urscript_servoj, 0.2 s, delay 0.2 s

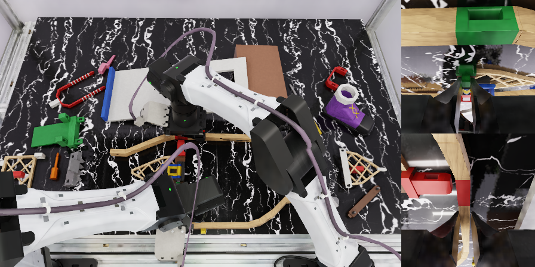R joints 43 139 118 -69 -2 -46, 337 -18 21, -1 1 -100, 100 -2 -1, 13. L joints -69 100 56 -40 -13 113, 185 34 25, 25 0 -97, 2 100 0, 10. Camera -10 -11 724, 45 -1 -89, 0 -100 1
servoj([0.7476, 2.4176, 2.0524, -1.2032, -0.0273, -0.8052]) # right
rq_move(216) # right
servoj([-1.2026, 1.7498, 0.9756, -0.7064, -0.2307, 1.9758]) # left
rq_move(225) # left

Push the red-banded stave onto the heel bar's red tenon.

servoj([0.7539, 2.4132, 2.0344, -1.1956, -0.0206, -0.7893]) # right
rq_move(255) # right
rq_move(255) # left
